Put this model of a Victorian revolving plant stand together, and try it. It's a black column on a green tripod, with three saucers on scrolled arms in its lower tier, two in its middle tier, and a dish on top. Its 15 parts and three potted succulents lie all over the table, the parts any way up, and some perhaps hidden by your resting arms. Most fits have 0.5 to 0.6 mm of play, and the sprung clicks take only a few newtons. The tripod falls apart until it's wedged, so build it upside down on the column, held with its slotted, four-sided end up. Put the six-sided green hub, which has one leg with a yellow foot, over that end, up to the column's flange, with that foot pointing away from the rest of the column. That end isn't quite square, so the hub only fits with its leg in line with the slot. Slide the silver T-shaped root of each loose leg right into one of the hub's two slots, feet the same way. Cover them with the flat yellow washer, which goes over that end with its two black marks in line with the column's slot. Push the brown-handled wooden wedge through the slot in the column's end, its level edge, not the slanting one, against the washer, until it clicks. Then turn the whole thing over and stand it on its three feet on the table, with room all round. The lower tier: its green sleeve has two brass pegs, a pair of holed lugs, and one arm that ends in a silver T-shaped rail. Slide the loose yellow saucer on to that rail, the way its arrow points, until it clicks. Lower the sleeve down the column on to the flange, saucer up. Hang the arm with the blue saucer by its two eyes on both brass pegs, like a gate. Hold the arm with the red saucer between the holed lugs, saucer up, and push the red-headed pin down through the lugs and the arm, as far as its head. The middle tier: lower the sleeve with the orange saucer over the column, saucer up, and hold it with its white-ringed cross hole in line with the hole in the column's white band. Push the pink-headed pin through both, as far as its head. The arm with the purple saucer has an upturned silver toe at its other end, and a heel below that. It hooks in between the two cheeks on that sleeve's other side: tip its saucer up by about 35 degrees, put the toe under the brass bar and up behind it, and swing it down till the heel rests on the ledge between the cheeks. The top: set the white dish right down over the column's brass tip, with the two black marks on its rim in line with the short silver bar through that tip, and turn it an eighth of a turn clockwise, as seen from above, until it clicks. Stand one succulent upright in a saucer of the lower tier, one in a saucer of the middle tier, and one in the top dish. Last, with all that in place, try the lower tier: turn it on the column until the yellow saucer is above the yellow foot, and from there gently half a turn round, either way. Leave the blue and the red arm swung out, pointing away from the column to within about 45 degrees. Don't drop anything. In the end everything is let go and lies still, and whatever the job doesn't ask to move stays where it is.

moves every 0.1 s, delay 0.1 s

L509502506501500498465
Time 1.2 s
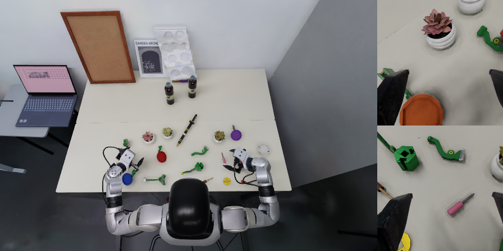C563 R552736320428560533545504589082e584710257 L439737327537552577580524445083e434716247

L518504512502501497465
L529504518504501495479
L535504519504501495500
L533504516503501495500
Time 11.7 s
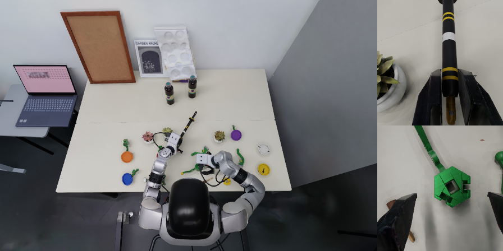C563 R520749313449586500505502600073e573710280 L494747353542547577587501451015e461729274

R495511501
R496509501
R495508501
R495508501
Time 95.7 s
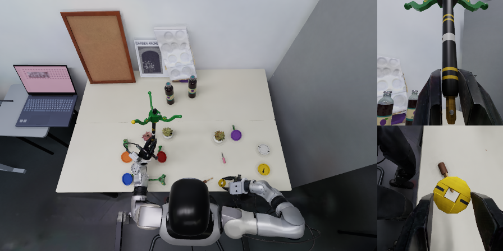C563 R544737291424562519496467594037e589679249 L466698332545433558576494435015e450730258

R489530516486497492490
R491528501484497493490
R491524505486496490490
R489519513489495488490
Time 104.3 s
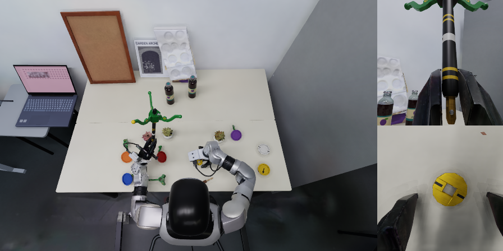C563 R519756322474596491476502597071e563703292 L466698332545433558576494435015e450730258

R499507499
R500504499
R501503499500500500460
R501502499500500500460
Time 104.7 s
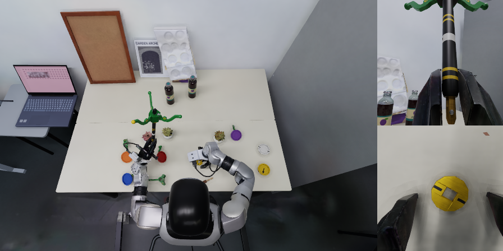C563 R519757322474596491476502597058e562704292 L466698332545433558576494435015e450730258

R500502499500500500460
R500501500501500500461
R500501500501500500463
R500501500500500500464
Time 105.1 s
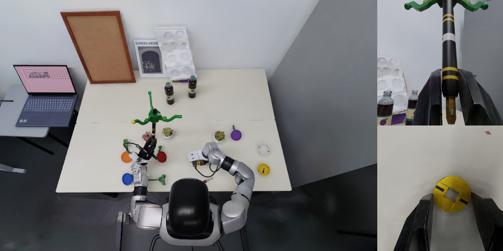C563 R519757321474596492476502597037e562704292 L466698332545433558576494435015e450730258

R500501499500500500464
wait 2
R500498500
R500494500
R501486500
R502477500
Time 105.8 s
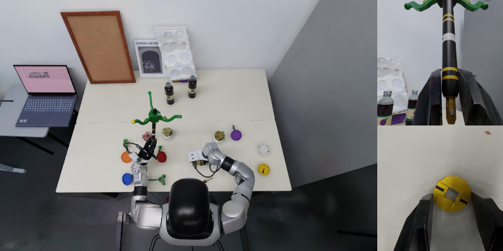C563 R519757321475596492476502597037e563704292 L466698332545433558576494435015e450730258

R502468501
R502464501
R499474500
R498486499e501488503
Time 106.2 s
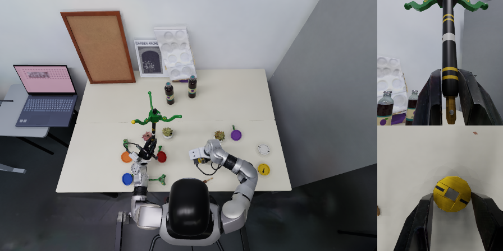C563 R521747322475597493476501597037e565700293 L466698332545433558576494435015e450730258

R498494499e500493502
R499496499
R499498499
R499498500
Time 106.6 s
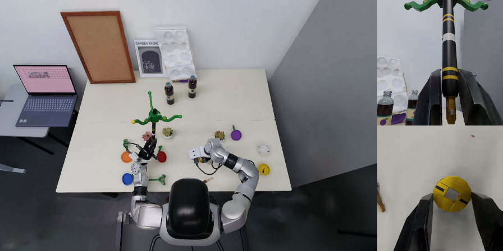C563 R521746322475596492476501597037e565698294 L466698332545433558576494435015e450730258

R500498500
R500498501
hold
hold
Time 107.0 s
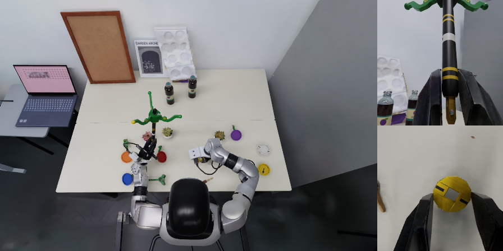C563 R521745322475596492476501597037e565698294 L466698332545433558576494435015e450730258

hold
hold
R500500508499503502490 L503501494503499503490
R499501516499505505490 L505503487505498505490
R497490524497508510490 L509507478507497511490
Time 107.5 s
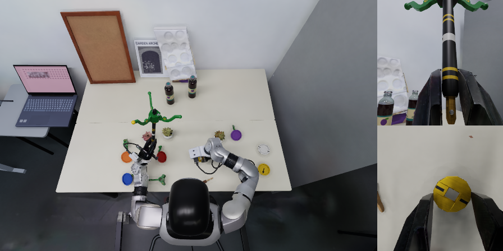C563 R521746324473596492479502598037e565697294 L466699330545432558577496436015e450730256

R496478527497509514490 L511508474508497515490
R498467524497509516490 L512510475507498517490
R498462520497507516490 L511512479506498516490
R499465515497505514490 L509512484504498514490
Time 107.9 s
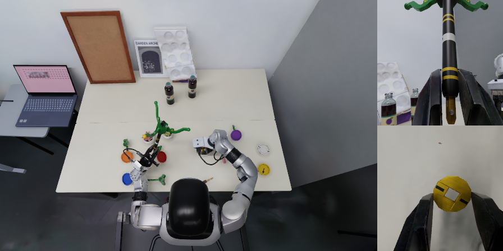C563 R521738332459591493488502599037e564696295 L469702323554436555577513438015e451731252

R500463511497505513490 L508515486502498514490
R501461507497506513490e507481500 L508519487501498514490
R500461505498505513490e507480499 L508519488501498514490
R497464496496505513490 L506520487501498514490
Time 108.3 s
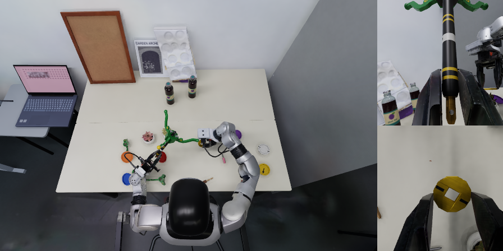C563 R521725336445583495494502600037e565691295 L473707317564444553575528440015e450730248

R494465489495504513490 L505523486499497514490
R493463486496504512490 L505523486499497513490
R494462483495504512490 L515524491498498512490
R495461480494504513490 L524525495498498512490
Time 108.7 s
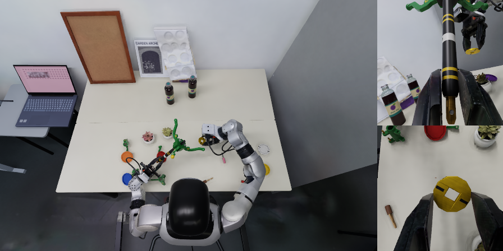C563 R520712333432573495500507600037e569686293 L476715312572456554570542442015e451730244

R495466482494503512490 L525524497497499510490
R497465482493502513490e511487491 L516516498498499506490
R499466482492501513490e511487491 L507507499
R501471484493501511490 L501503499
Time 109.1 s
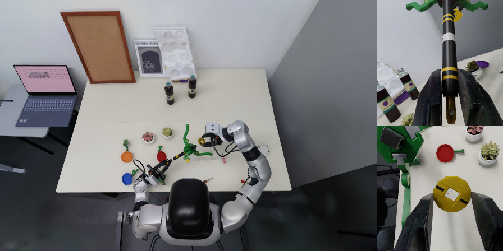C563 R519701328423564494503512599037e572683291 L482721311575464555565548442015e454731243

R495480484493499508490 L500502499
R494481487495498506490 L499502499
R493484489495498504490 L500501500
R495487490496498503490
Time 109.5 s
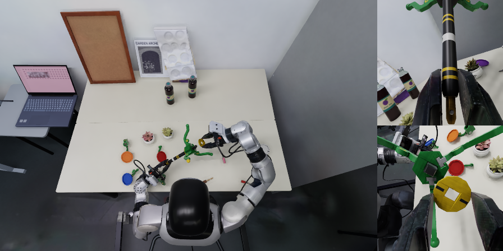C563 R518693323418556490501519598037e574680289 L482721311575465555566548442015e454731242

R495490492496499503490
R496492493497499502490
R496492494498499502490
R496493494498499502490e501492498
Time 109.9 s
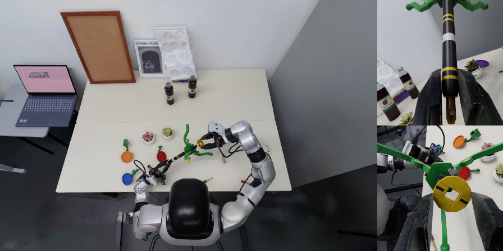C563 R516689321416553487499522597037e573679289 L482721311575464556566548442015e454731242

R496493494498499502490e501492498
R497495495497499501490
R498499497
hold
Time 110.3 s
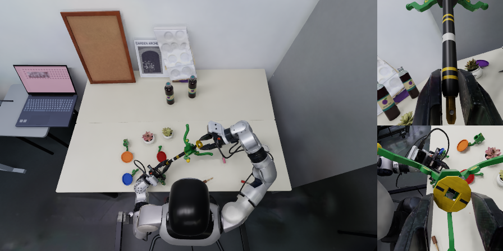C563 R515687319416552485497523597037e574677289 L482721311575464556566548442015e454731242

hold
hold
hold
R500503502499499501490
R499505504
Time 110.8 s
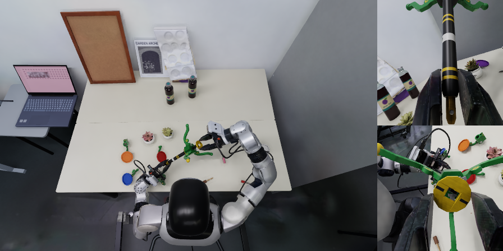C563 R515687318416551484496525597037e573677289 L482721311575464556566547442015e454731242

R499506506500498501490
R501505505
R502504504
R502502502
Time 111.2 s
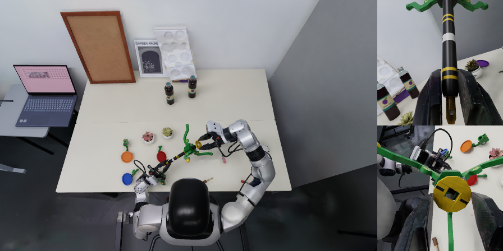C563 R514688319415550481494525597037e573677290 L482721311575464556566547442015e454731242

R501502502
R501501502
R501501502
R501501502
hold
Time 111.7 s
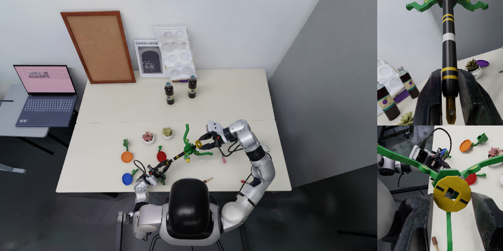C563 R515688320415550482494525597037e573677290 L482721311575464556566547442015e454731242

hold
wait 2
R498502499500501500490
R495504499
R495504498
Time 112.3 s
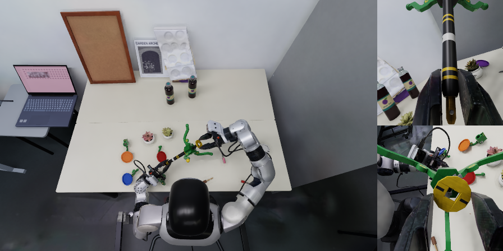C563 R515689320415551483496525597037e573678290 L482721311575464556566547442015e454731242

R494501497
R496500497
R497500498
R497500498
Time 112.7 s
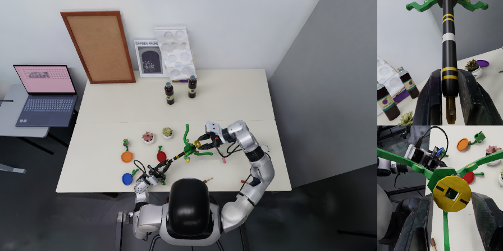C563 R514691320415551484496525597037e573679290 L482721311575464556566547442015e454731242

R497500498
R497499497
R497500497
R497500496
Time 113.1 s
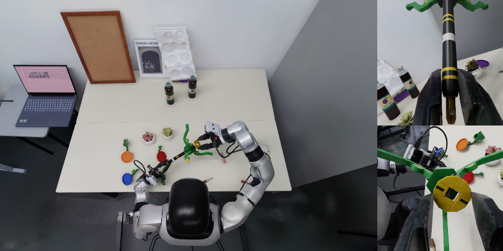C563 R513691321415551485497524597037e573679290 L482722311575464556566547442015e454731242

R497501496
R496501496
R500500500500500500490
hold
